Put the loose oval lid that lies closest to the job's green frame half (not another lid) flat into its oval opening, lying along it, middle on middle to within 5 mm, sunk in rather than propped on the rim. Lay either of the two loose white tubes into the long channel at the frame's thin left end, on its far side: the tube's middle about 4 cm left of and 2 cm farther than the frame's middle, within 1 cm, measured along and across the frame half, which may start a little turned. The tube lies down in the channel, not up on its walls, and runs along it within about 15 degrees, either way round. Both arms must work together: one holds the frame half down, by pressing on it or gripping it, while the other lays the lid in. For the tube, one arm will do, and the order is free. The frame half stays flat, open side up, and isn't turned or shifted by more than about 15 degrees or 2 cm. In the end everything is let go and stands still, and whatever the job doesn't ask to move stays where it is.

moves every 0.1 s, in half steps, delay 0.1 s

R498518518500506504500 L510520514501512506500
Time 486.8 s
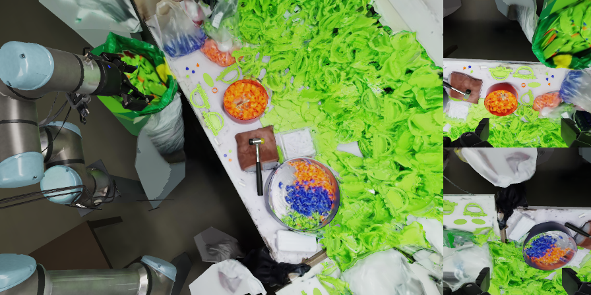C580 R528679186542588522452501588087 L452680322541588525449499586088

R498536537500514507500 L520542525502524508500
R494574572500522512494 L542582550503540514494
R491604603499528516494 L558618570504552519494
R489630630500536519487 L572646588505566522489
R487646648500540522487 L581666601506574525489
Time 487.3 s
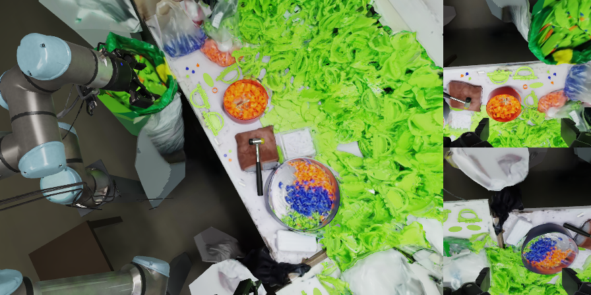C580 R528686193540590519459499591085 L456687327539590521462495592086

R485656658499546523486 L583676607506582528487
R484660663500548526486 L586682611507588530489
R482662666499552528486 L585686613507594533487
R482664666499554528486 L588684615507598533489
R482664666498556529485 L588684615507600533487
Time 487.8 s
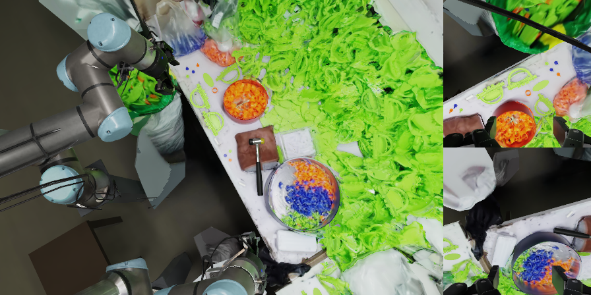C580 R526709216531594511482495598068 L469713343531595509505489599071

R481666665498556529486 L588686615506600535489
R482662666499556528485 L587688612507598533487
R482662666499556528486 L584690610506594532488
R483666665499554528486 L574690597507588530487
R483668662499552528486 L564690583505584529489
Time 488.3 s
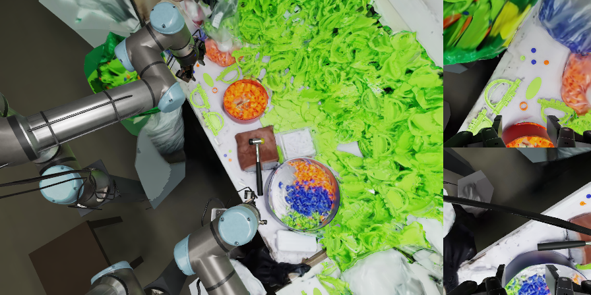C580 R524733241518598503511495599050 L482741359516599500555491583057

R486674642500548526487 L544676558504574527493
R486678624499544523488 L528660539504568524494
R489666588500540522494 L516628524504550517500
R492654557500536519495 L509600513504536512500
R494624532500526514500 L506566506503522507500
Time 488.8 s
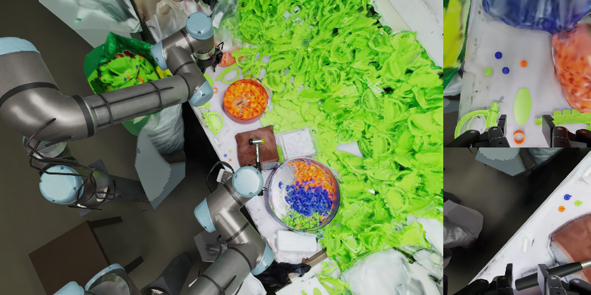C580 R522759260505600500536498593034 L489766368502600499582499557048

R497596517501518510500 L503540502502512504500
R497564508501510506500 L500524500501506503500
R498540503500506504500 L500512500
R499522502 L498506499
R500512500 L500504500
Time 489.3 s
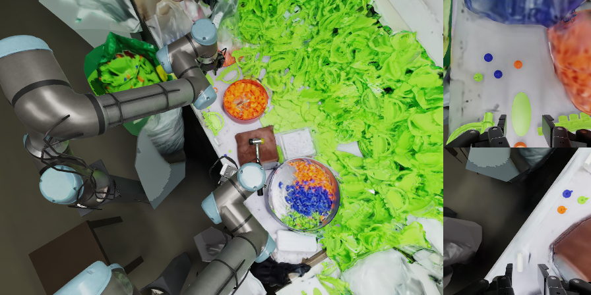C580 R521772263500600500544500590034 L489772369500600500586500551048

R500506500
hold
hold
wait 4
R492514497500496500491 L497512501500500500494
R484528495501494498491 L493528503500500500494
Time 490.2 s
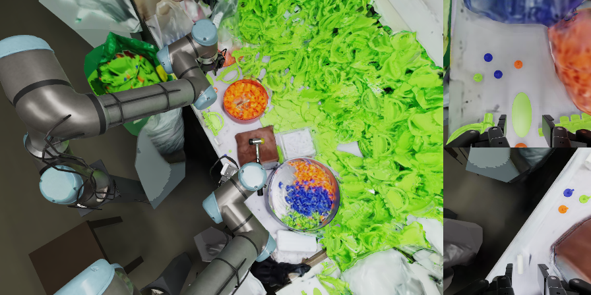C580 R521773264500600500545500589034 L489773369500600500586500551048

R484538495501492498486 L493536503500500500491
R484546495500490500486 L492542502500500500491
R488538497500492500494 L492536502
R492530497500494500495 L494528501
R494522498 L496522500
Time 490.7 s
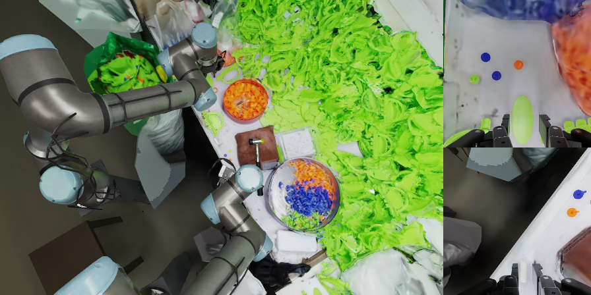C580 R520778263500600500542500591020 L489777369500600500586500551039

R496518500 L497518501
R496512500 L497512501
R496508500 L497508501
R496506500 L496506500
R496504500 L496504500
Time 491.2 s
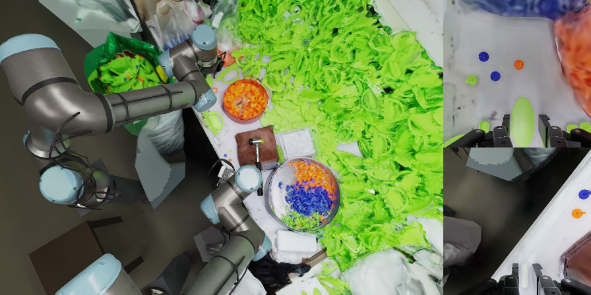C580 R520780263500600500541500591020 L489779369500600500586500551039

R497504498500500500480 L496504500500500500461
R497502498500500500480 L497502501500500500461
R498502499500500500480 L497502501500500500461
hold
R497496498499500502494 L498502499500500500471
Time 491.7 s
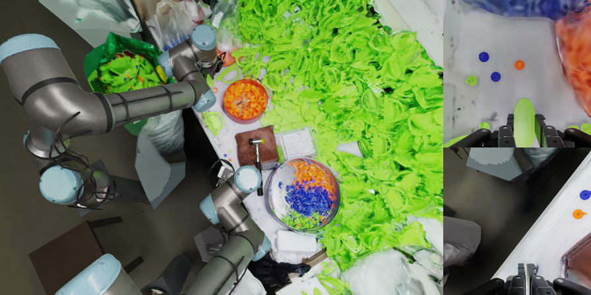C580 R520780263500600500541499591006 L489780369500600500586500551029

R497496498499500502494 L498502499500500500471
R497496498499500502494 L498500499499500502471
R498496499
R500496500
R502496501
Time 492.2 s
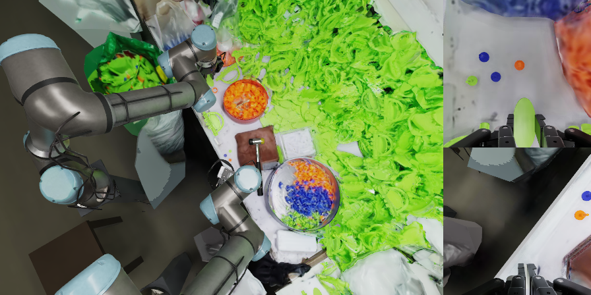C580 R519780262500600500541500591006 L488780369500600500586500551029

R502496501
R503496502
R503496502
hold
hold
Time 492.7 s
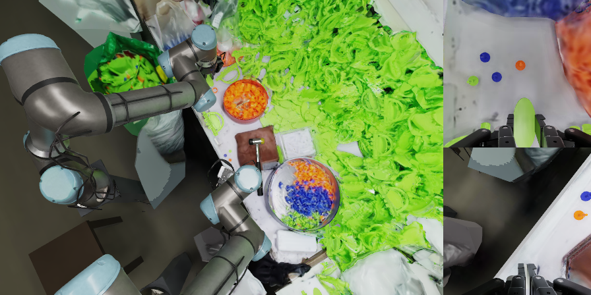C580 R519780263499600500541500591006 L488780369500600500586500551029

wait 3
R498476499 L500480500
R498450499 L499460497
R485418528508492498494 L485450471500502500490
R471394560515486498494 L477442447501506498490
R448410609528474497494 L462454419501512498490
R426434650538466496494 L451470398501516498490
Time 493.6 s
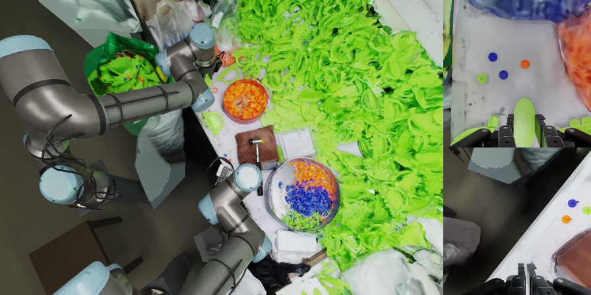C580 R518771266500600503539497592006 L486775366499600500586501550029

R413460679549456493494 L450486395501518498490
R404478697556450493494 L452496401501520498490
R397490707562444492494 L464508425500516500490
R393496709566440492494 L477516447500514500490
R391500710568438493494 L489516469500508500490
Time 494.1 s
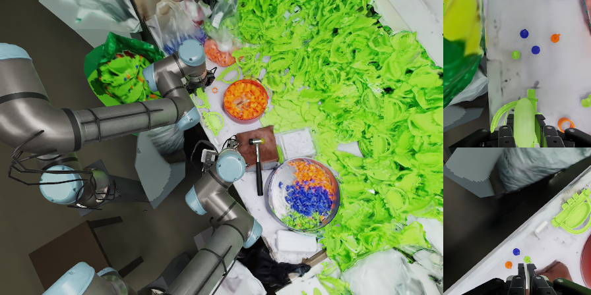C580 R506764292500596528517472595006 L479773352499600500590501543029

R389502709568438493494 L496510483
R400514702566440492494 L500504493
R412524695564442493494 L502500497
R431538669558448494494
R447550647554452494494 L504498498
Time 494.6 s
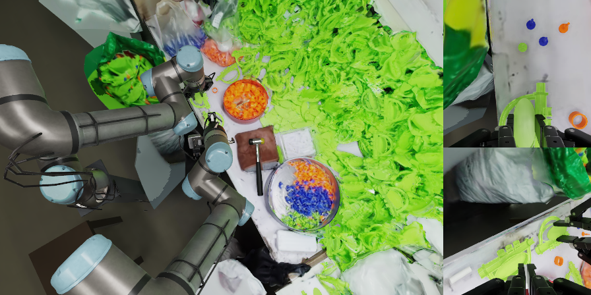C580 R492765323490581558488441580006 L478775350499600500592501540029

R464548612541464495494 L503498499
R475546584528474497494
R486534552518484497494
R490522531510492499494
R495514516504496500494
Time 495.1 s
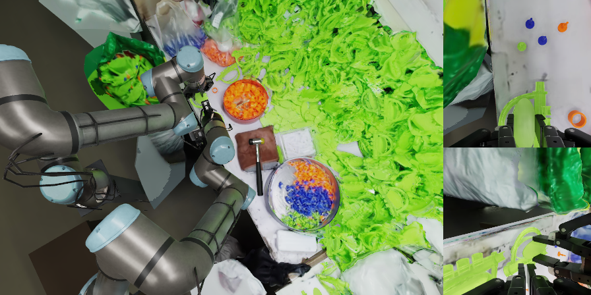C580 R487771339480568570474427563006 L478775349499600500592501540029

R496508507
R496506502
R497504501
R497504501
hold
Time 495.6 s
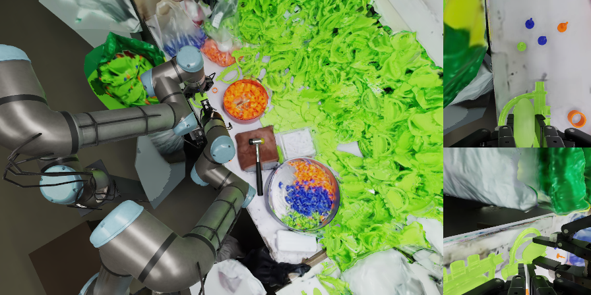C580 R486773341479567571472426561006 L478775349500600500592500540029

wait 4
R500508500
R502518501500498500494
R502520501 L502504497
R502520501 L503508492
R502516501 L504510490
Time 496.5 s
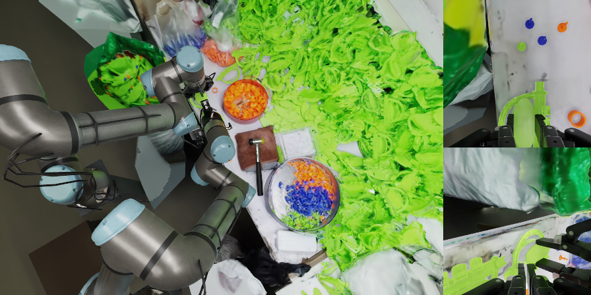C580 R486775341478567571472426561006 L478775349500600500592500540029

R502514501 L504512490
R502510501 L501510491
R503508499 L502508494
R503506499 L500506496
R501506498 L500506496
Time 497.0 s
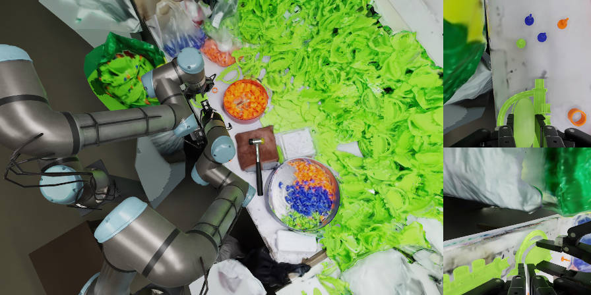C580 R485776342478567571472426561006 L479776349500600500592500540029

R501506498 L499504497
R501506498 L499504497
R501506498
R501506498
R502506497
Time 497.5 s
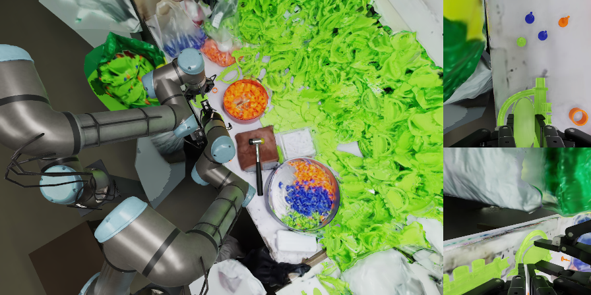C580 R486776342478567571472426561006 L479777348500600500592500540029

R502506497
R502506497
R502506497
R502506497
R501506498 L500498500500500500514
R501506498 L500498500500500500508
R502506497 L500498500500500500508
R502506497 L500498500500500500508
R502506497 L500498500500500500507
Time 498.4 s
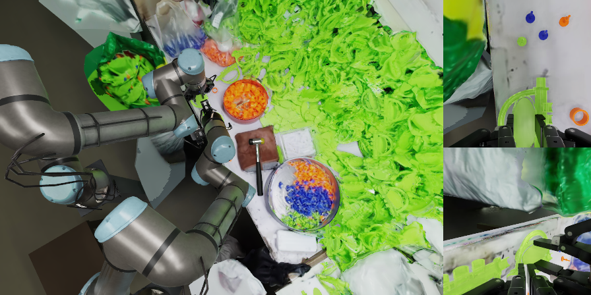C580 R486776342478567571472426561006 L479777348499600500592501540034

R502506497
R502506497
R502506497
R501506498
R502506497
R502506497
R502506497
R502506497
R502506497 L499480502
R502506497 L497458505
R501504498 L485414516
R501502498 L472378530
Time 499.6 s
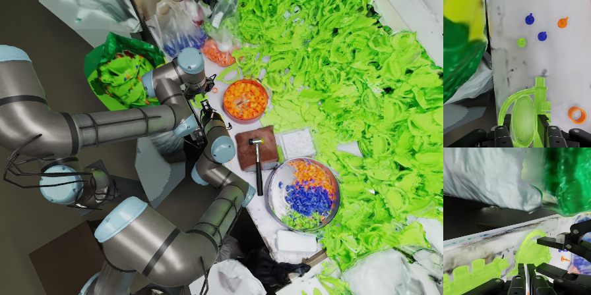C580 R486776342478567571472426561006 L479774348499600500592501540036

R501494498 L447352549500500500506
R501488498 L428334565500500500506
R502482497496490495494 L412328579500500500517
R502476497495482490494 L400324586500500500517
R500468504491466480494 L396326590500500500523
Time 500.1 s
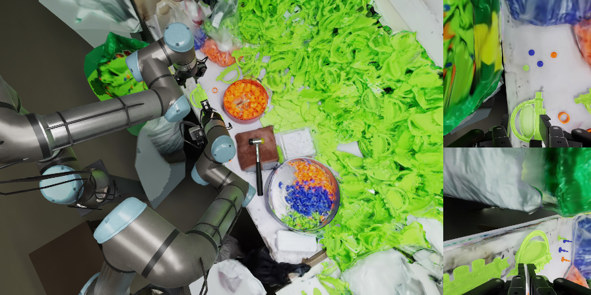C580 R485775341478567570471426561006 L471753356499600500592501540042

R498464511488454474494 L393326591500500500521
R494468525484440466494 L399338585500500500524
R488474537481428459494 L405348579500500500521
R483482549477418454494 L418370569500500500524
R482488555474410451494 L429388559500500500521
